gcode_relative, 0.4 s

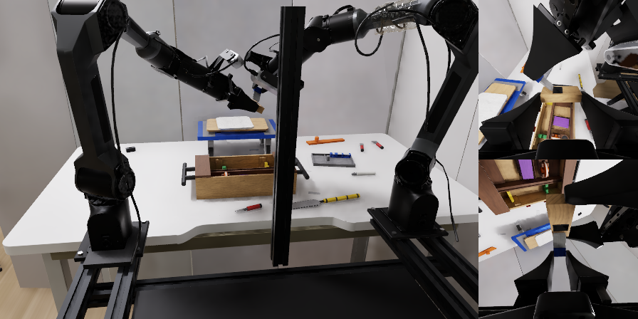R 300 -32 276, 63 45 -64, -11 86 50, 20. L 259 1 245, 12 -86 -50, -99 -13 -1, 67. Camera -617 126 475, 91 -10 -40, -11 -99 0

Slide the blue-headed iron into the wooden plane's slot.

T1 G91 G1 X-1.3 Y0.9 Z-0.3 A0.7 B-0.2 C-0.6 S0.0
T2 G91 G1 X0.0 Y0.0 Z0.0 A0.0 B0.0 C0.0 S26.9
